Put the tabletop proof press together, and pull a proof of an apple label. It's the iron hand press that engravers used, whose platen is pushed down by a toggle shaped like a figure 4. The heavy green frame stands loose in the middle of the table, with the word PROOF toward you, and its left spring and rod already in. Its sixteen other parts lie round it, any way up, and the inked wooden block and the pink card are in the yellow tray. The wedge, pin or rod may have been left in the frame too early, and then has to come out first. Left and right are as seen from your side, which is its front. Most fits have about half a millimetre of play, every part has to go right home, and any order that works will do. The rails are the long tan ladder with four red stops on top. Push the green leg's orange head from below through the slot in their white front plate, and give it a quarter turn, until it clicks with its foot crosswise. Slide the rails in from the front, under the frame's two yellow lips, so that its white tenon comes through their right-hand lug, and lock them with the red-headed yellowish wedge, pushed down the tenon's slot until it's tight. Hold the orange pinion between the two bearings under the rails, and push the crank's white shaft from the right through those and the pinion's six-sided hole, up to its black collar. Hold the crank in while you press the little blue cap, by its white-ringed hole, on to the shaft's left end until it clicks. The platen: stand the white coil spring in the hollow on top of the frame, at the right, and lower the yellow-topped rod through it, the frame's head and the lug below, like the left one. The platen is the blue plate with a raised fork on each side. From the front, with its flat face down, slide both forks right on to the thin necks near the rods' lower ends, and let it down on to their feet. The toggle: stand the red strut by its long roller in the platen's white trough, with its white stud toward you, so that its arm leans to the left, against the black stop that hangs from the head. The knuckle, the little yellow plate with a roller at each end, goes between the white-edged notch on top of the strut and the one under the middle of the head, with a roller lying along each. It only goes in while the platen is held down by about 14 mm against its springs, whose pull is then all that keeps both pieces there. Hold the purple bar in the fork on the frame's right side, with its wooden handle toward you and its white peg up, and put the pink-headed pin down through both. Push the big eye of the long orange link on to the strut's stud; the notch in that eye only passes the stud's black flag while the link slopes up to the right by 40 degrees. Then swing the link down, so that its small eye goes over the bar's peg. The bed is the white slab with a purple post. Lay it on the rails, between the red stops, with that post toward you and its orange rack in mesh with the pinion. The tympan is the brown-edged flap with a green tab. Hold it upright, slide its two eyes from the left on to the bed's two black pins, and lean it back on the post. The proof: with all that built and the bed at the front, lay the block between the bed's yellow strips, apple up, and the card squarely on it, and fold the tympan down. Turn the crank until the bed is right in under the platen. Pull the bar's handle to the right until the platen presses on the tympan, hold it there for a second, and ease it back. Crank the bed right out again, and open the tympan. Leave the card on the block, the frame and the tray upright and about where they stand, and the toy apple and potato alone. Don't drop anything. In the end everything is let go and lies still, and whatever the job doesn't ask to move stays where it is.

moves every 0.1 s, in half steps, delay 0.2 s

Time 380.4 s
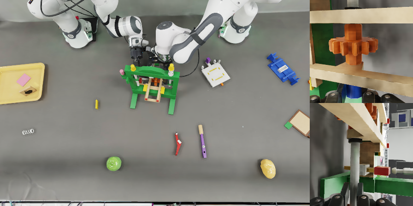C572 R463747376504528404495404472012e409621430 L506749370503595468513531594022e593612414

R542498495500494496490 L441500508505506520490
R542498495502494496490 L439500508505506520490
R542498495502494496490 L437500508505506520490
R542498495502494496490 L435500510505506520490
R542498495502494496490 L433500510505506520490
R542498495502494496490 L433500510505506520490
R542498495502494496490 L433500510505506520490
R542498495502494496490 L433500510505506520490
R542498495502494496490 L433500510505506520490
R542498495502494496490 L433500510505506520490
R542498495502494496490 L433500510505506520490
R542498495502494496490 L433500510505506520490
R542498495502494496490 L433500510505506520490
